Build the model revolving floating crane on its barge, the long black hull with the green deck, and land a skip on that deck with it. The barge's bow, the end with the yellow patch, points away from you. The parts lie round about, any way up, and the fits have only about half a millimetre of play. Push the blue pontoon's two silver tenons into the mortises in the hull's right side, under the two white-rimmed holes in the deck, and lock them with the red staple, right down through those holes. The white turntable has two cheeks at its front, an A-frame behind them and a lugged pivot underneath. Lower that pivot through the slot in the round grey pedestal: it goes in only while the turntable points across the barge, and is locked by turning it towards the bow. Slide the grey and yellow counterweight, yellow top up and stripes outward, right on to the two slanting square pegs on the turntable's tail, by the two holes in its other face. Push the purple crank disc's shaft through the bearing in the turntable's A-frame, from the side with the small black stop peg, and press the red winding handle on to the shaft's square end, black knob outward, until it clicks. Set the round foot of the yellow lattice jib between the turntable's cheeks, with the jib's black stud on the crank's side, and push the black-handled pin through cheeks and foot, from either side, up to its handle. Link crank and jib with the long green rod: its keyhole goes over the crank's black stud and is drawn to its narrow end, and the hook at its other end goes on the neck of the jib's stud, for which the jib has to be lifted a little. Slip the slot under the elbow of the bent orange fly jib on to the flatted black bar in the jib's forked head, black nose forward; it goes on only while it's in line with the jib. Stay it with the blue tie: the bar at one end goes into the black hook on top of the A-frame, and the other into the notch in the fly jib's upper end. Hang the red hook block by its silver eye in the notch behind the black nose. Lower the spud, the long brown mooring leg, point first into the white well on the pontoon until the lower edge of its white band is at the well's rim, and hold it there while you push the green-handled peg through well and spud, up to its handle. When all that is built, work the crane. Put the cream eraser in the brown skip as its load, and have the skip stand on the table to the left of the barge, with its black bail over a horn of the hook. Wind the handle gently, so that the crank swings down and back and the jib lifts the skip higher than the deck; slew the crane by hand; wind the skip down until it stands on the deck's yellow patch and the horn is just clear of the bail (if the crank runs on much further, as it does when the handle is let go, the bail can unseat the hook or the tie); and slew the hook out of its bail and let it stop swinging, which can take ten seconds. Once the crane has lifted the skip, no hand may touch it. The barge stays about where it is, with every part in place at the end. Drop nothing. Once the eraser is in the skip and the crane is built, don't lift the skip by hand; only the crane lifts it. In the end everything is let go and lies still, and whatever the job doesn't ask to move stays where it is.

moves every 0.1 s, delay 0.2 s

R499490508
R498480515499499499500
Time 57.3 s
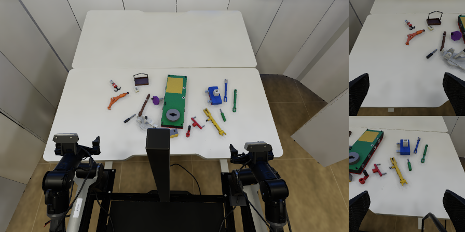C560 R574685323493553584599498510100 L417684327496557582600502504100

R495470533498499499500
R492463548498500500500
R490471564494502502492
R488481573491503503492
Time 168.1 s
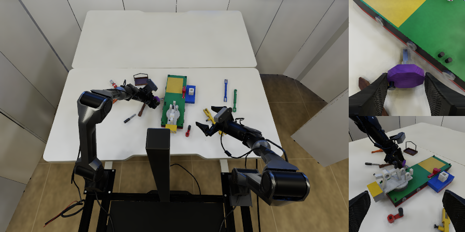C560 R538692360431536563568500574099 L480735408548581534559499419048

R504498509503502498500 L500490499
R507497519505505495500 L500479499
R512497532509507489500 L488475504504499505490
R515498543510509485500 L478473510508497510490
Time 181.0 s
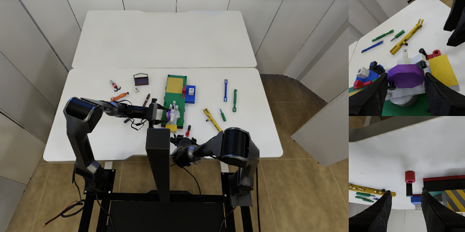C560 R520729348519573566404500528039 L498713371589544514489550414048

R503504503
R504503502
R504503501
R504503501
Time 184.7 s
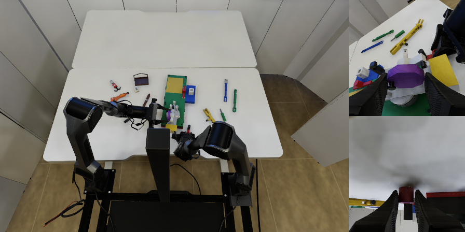C560 R522739359517571568403500524020 L498713371589544514489550414048

R505480502494507514490
R503489504492510521490
R502495505490511526490
R501499505489513529490
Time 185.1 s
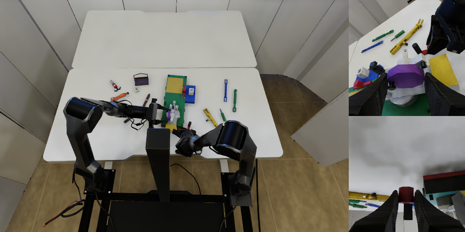C560 R522732360512575565405491528020 L498713371589544514489550414048

R500499504488515532490
R498498504488515532490
R497496503487515532490
R496494502486515532490
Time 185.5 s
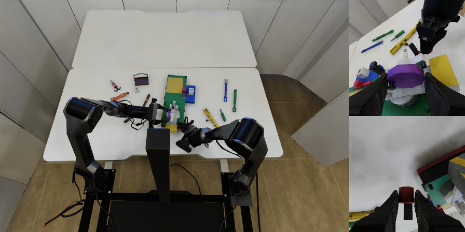C560 R523731363496583555418466545020 L498713371589544514489550414048

R496493501486515532490
R496490501485515532490
R496488500484516532490
R496484500484515532490
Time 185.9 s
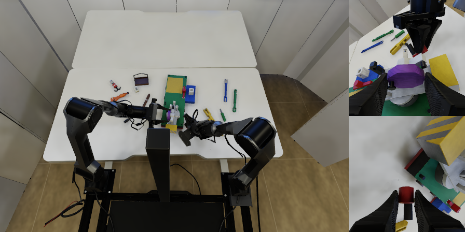C560 R523729366476585547444449565020 L498713371589544514489550414048

R497481500484515532490
R497477500484514531490
R496475501485513531490
R493474502487511528490
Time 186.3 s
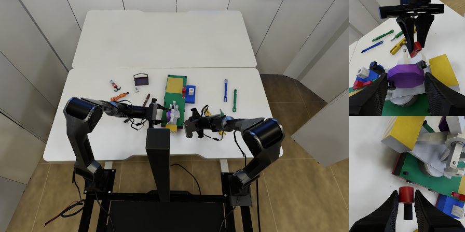C560 R523724368455580540477446581020 L498713371589544514489550414048

R491474504490509526490
R482479504493506519490
R474484504496504513490
R479489503498503508490
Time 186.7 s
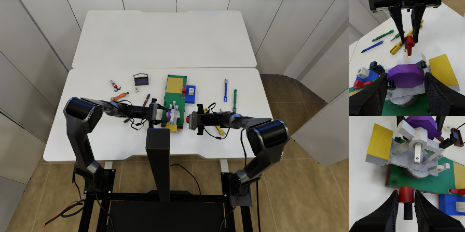C560 R522718369438569537501454589020 L498713371589544514489550414048

R486495501499502505490
R494498500499501503490
R496499500
R496499499
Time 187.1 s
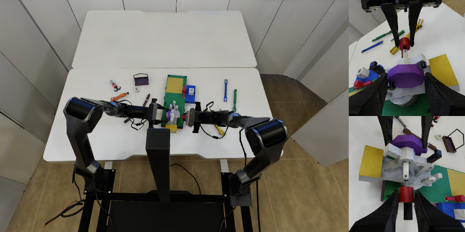C560 R517715371434565538508456589020 L498713371589544514489550414048

R497499499
R497499500
R498499500
R498499500
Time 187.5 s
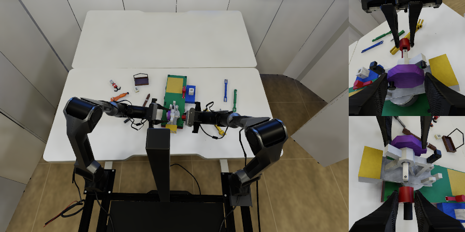C560 R516715371434565538509456590020 L498713371589544514489550414048

R498499499
hold
hold
hold
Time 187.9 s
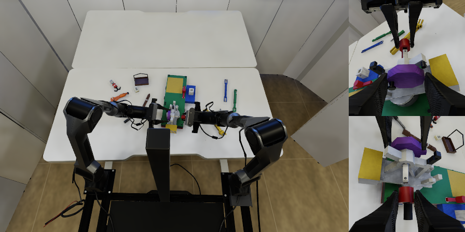C560 R516715371433564538509457590020 L498713371589544514489550414048

hold
R500498499
R499497498499499501490
R498497499
R497498499
R499499499
R500499499
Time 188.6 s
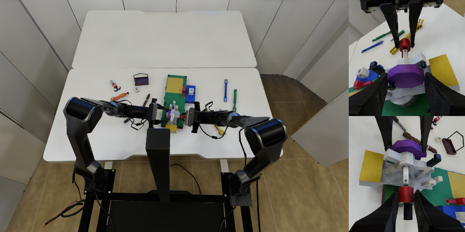C560 R515714371432564537509457590020 L498713371589544514489550414048

hold
hold
R499500500
R498500499
R497500500
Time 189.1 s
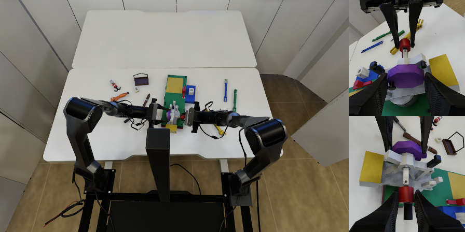C560 R515714370432564537509457590020 L498713371589544514489550414048

R497500501
R497500502
R497500502
R497500501
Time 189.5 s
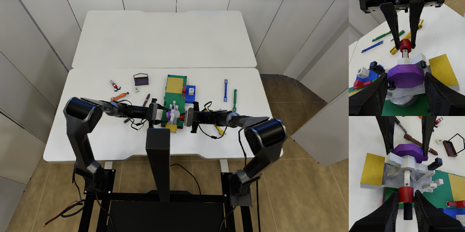C560 R514714370432564536508457590020 L498713371589544514489550414048

hold
hold
hold
hold
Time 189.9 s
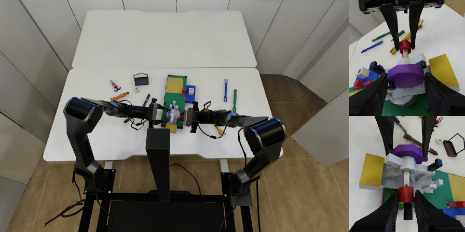C560 R514714370432564537508457590020 L498713371589544514489550414048

hold
hold
hold
hold
hold
